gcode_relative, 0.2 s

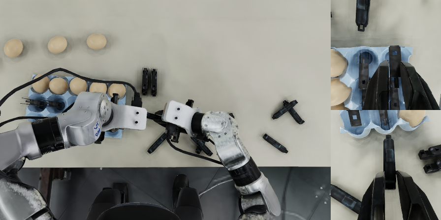R 274 -33 42, 20 79 -58, 97 -25 -1, 13. L 253 68 68, -4 -20 -98, -100 9 2, 13. Camera 152 -2 864, 17 -6 -98, 0 -100 6

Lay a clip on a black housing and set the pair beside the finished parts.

T1 G91 G1 X-0.3 Y-0.2 Z-0.9 A-0.1 B0.3 C-0.1 S0.0
T2 G91 G1 X2.1 Y-12.5 Z2.4 A-8.0 B0.7 C-2.5 S0.0
